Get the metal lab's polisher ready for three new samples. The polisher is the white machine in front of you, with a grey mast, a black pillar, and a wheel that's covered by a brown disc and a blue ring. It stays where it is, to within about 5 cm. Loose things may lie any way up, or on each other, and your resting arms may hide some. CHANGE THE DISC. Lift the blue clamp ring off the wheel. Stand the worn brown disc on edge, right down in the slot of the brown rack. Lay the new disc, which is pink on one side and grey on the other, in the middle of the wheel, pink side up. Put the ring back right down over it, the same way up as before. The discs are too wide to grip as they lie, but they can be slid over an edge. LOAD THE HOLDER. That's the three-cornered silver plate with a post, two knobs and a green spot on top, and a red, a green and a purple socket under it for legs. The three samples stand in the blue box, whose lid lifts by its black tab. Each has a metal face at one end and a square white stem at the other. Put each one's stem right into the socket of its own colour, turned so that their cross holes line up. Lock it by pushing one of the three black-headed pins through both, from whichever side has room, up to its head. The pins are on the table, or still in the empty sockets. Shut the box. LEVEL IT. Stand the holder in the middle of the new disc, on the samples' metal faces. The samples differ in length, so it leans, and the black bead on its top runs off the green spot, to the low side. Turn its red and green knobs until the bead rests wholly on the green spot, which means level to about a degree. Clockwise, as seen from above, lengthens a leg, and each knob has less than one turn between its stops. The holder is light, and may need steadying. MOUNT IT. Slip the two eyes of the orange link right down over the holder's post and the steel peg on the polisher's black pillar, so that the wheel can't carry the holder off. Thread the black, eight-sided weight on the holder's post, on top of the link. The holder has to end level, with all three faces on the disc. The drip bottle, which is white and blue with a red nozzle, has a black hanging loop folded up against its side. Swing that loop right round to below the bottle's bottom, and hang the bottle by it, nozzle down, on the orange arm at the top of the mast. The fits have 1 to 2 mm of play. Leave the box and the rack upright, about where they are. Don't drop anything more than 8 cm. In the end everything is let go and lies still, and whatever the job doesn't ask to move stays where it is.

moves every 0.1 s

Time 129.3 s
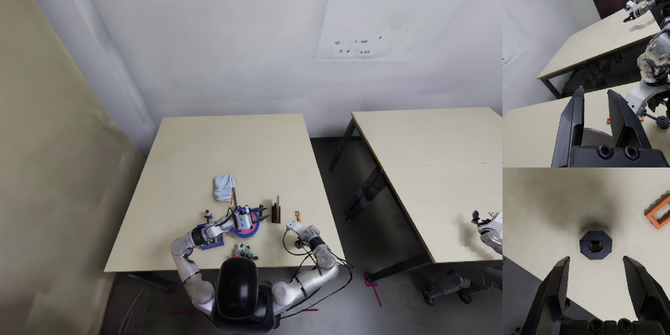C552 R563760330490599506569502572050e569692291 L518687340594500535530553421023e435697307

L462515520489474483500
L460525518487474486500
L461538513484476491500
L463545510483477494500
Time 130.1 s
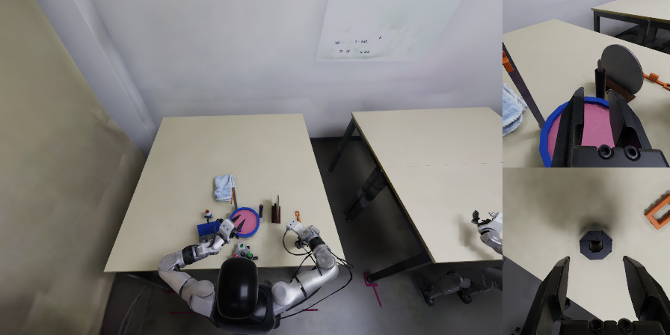C552 R563760330490599506569502572050e569692291 L492720347560516578577515438023e423710293

L479548486482489502500
L482545484483491501500
L488532487487495500500
L493522489491497500500
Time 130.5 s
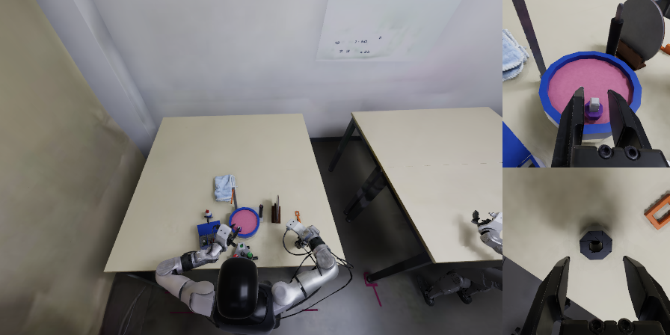C552 R563760330490599506569502572050e569692291 L485734343551532580583506445023e421712289

L497512493495498500500
L499508494497499500500
L499508494497499500500
L499509494496500500500
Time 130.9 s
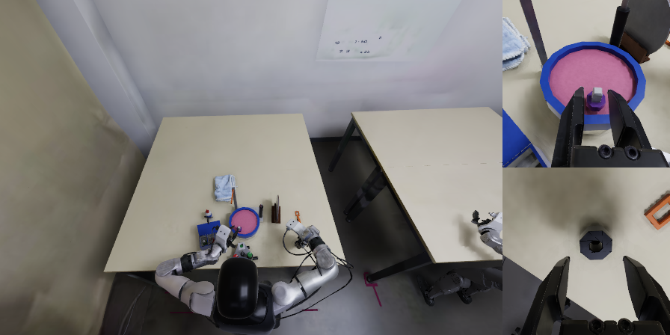C552 R563760330490599506569502572050e569692291 L484736343549535580584505447023e421713289

L500507494
L501504495
L501503496
L501503496
L502503496
L501502496
L501502496
L502502496
L502502496
L502502496
L502502496
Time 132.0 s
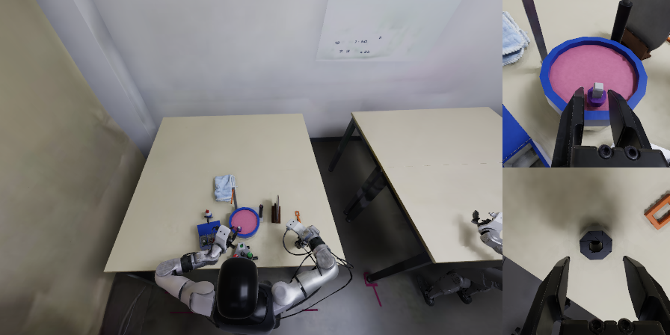C552 R563760330490599506569502572050e569692291 L484737342548537579585504447023e421712288

L502502496
L502501497
L502500498
hold
